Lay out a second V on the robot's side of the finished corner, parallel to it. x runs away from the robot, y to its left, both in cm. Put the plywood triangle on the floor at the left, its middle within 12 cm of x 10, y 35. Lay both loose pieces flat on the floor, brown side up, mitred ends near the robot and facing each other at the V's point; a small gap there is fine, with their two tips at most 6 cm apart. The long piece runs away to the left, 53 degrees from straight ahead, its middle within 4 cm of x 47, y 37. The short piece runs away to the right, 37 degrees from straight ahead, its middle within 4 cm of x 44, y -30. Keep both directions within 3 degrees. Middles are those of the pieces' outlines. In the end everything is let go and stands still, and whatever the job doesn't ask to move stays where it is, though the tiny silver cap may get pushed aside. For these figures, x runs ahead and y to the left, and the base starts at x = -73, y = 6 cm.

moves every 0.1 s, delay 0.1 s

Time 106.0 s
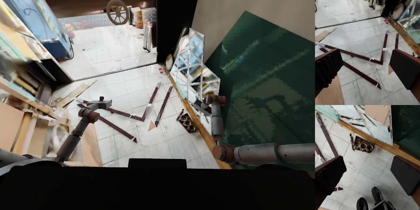C557 R596706365521595523574500432072e577637271 L394689383504567574600497498072e383645251 E500558

B520500486
B520500486
B519499486
B519499485
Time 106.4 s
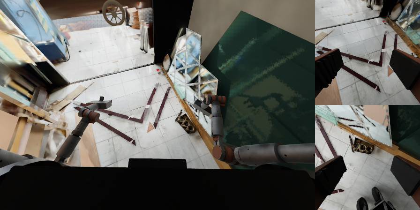C557 R596706365521595523574500432072e577637271 L394689383504567574600497498072e383645251 E500558

B519499485
B520499485
B520499485
B520499486
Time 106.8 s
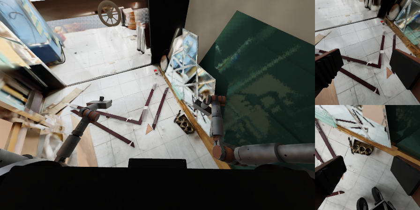C557 R596706365521595523574500432072e577637271 L394689383504567574600497498072e383645251 E500558

B520500486
B520500486
B520500486
B520499485
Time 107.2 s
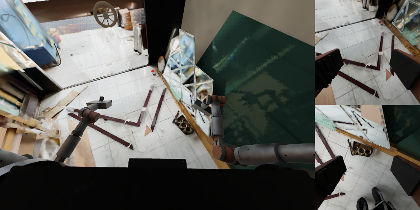C557 R596706365521595523574500432072e577637271 L394689383504567574600497498072e383645251 E500558

B520499485
B520499486
B520499486
B520500486
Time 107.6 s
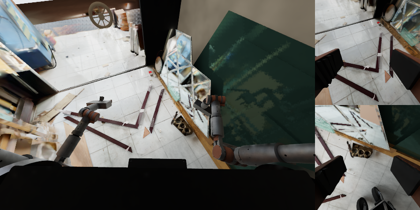C557 R596706365521595523574500432072e577637271 L394689383504567574600497498072e383645251 E500558

B519500485
B519500485
B519500485
B515499489
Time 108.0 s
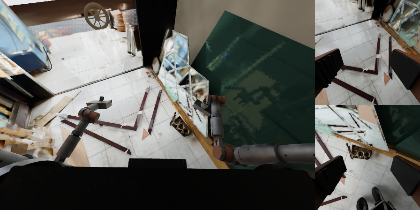C557 R596706365521595523574500432072e577637271 L394689383504567574600497498072e383645250 E500558

B510499493
B506499496
hold
hold
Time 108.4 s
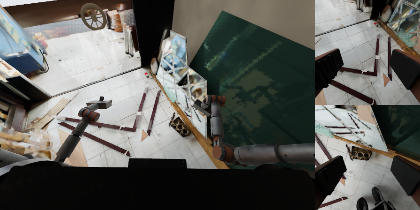C557 R596706365521595523574500432072e577637271 L394689383504567574600497498072e383646251 E500558

hold
hold
R500507500e499507500 L500507500e500507500
R500513500e499514500 L500514500e500514500
R500518500e500518500 L500518500e500518500
